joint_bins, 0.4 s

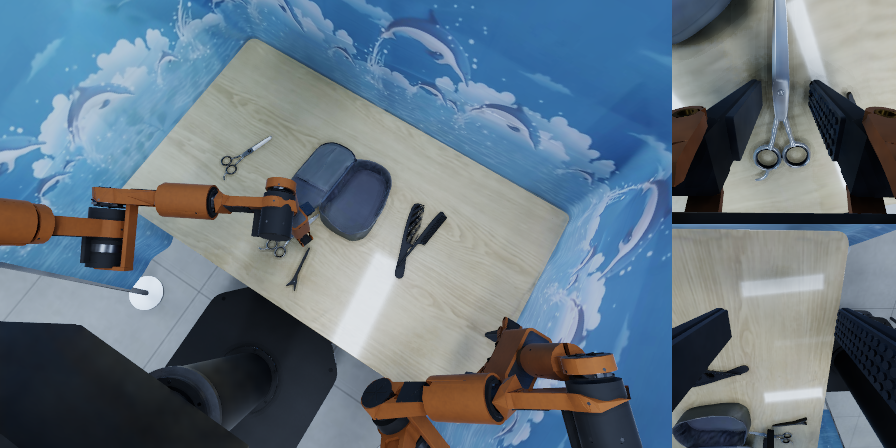R joints 132 -98 -60 -108 -41 138 40, 366 -402 208, -4 0 -100, -100 0 4, 72. L joints -112 -104 152 -74 -12 97 -45, 409 52 16, -1 1 -100, -32 -95 0, 36. Camera 260 -154 996, 22 13 -97, 54 -84 0

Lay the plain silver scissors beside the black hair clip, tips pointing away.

128 128 128 128 128 128 128 253 127 127 128 131 128 128 129 121
